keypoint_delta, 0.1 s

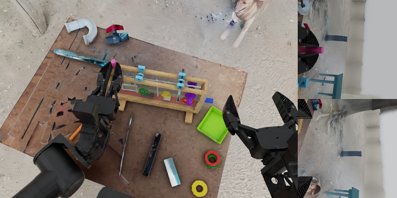R 244 541 249, -10 20 97, 100 3 10, 105. L -103 635 372, 20 -1 98, 98 -7 -20, 13. Camera 845, 0 92 39, 100 0 0

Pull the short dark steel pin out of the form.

R444491525490467497486494507 L500500500488501503513499497
